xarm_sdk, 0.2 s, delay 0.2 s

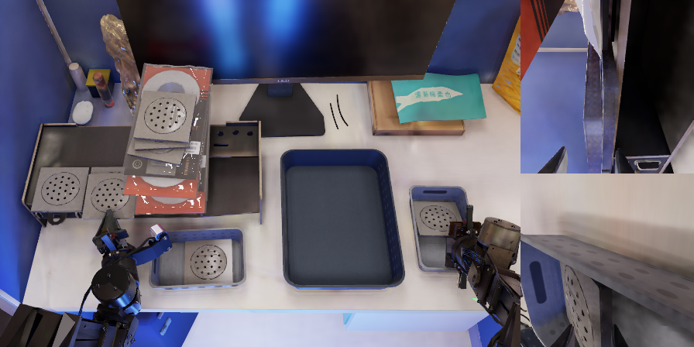R 371 -434 46, 70 -10 -71, -70 10 -70, 24. L 443 249 124, 98 20 -5, -5 -1 -100, 32. Camera -7 3 1005, 51 -5 -86, -11 -99 0
right.set_servo_cartesian([370.6, -434.1, 46.1, -135.4, 0.1, -97.9])
right.set_gripper_position(229)
left.set_servo_cartesian([442.5, 248.8, 124.2, -92.9, 0.0, -78.6])
left.set_gripper_position(307)

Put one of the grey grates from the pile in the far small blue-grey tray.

right.set_servo_cartesian([351.7, -432.2, 59.7, -134.8, 0.0, -97.7])
right.set_gripper_position(234)
left.set_servo_cartesian([443.4, 249.6, 125.2, -92.9, 0.0, -78.1])
left.set_gripper_position(0)
